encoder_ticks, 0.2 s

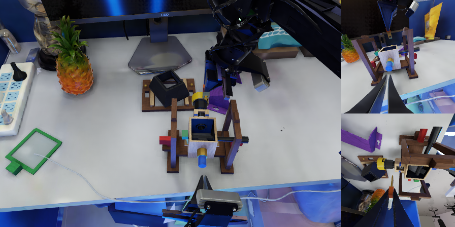R joints 9 119 121 -78 -15 115, 441 -190 177, 13 28 -95, -96 27 -6, 9. L joints -76 142 64 84 -58 17, 274 -137 69, 96 -28 0, -27 -94 -19, 6. Camera 71 -12 607, 59 -15 -80, -25 -97 0
2148,3406,3420,1157,1879,3352,9,1182,3666,2781,2999,1385,2245,6

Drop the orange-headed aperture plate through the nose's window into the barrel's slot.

2142,3388,3353,1194,1843,3360,0,1182,3666,2781,2999,1385,2245,5
